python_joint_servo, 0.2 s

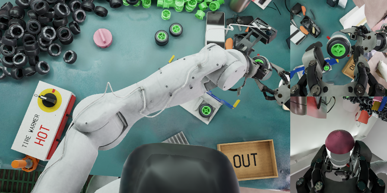R joints 0 -17 -43 -84 142 6 51, 457 -314 213, 70 70 -15, -70 64 -31, 60. L joints 17 -108 -25 -55 21 22 -54, 461 -276 281, 27 -60 -75, -64 -69 33, 65. Camera 167 31 1299, 17 1 -99, 7 -100 0
right.servo_j([-0.002, -0.296, -0.752, -1.472, 2.486, 0.105, 0.887])
right.gripper.move(0.060)
left.servo_j([0.289, -1.879, -0.438, -0.964, 0.373, 0.376, -0.949])
left.gripper.move(0.065)

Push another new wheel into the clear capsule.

right.gripper.move(0.019)
left.servo_j([0.289, -1.879, -0.438, -0.963, 0.373, 0.373, -0.949])
left.gripper.move(0.066)
